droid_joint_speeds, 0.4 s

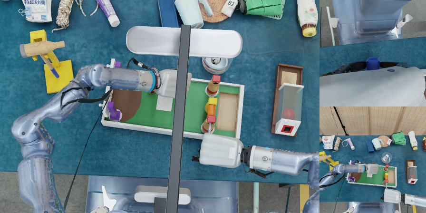R joints 50 -60 -14 -104 -126 62 -11, 209 -116 134, -16 20 -97, 8 98 19, 25, tips -6 96 115, -22 116 143, -25 79 89, -39 79 74, -58 82 68. L joints -58 -102 -64 -57 61 -44 111, 440 -1 78, 18 15 -97, -7 -98 -17, 26, tips 3 96 120, 24 117 144, 24 77 86, 39 75 74, 56 75 66. Camera 32 7 1244, 28 2 -96, 6 -100 0

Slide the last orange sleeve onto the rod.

[0.00, 0.00, 0.00, 0.00, 0.00, 0.00, 0.00, 1.00, 0.000, 0.000, 0.000, 0.000, 0.000, 0.000, 0.000, 0.000, 0.000, 0.000, 0.000, 0.000, 0.000, 0.000, 0.000, 0.24, 0.13, 0.34, -0.75, 0.28, 0.45, -0.51, 1.00, 0.000, 0.000, 0.000, 0.000, 0.000, 0.000, 0.000, 0.000, 0.000, 0.000, 0.000, 0.000, 0.000, 0.000, 0.000]
